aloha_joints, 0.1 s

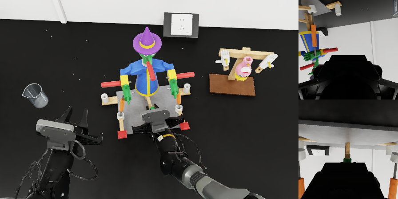R joints 35 128 -74 36 -31 -26, 519 -32 70, 91 19 -36, -22 98 -4, 20. L joints -22 95 -44 -26 -36 26, 445 175 200, 98 -13 -17, 15 98 13, 35. Camera 135 -4 824, 49 -2 -87, -3 -100 1
[-0.390, 1.652, -0.775, -0.452, -0.629, 0.450, 0.40, 0.607, 2.226, -1.289, 0.633, -0.543, -0.458, 0.23]

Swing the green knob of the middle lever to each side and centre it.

[-0.390, 1.652, -0.775, -0.452, -0.629, 0.450, 0.42, 0.617, 2.219, -1.286, 0.645, -0.541, -0.448, 0.21]
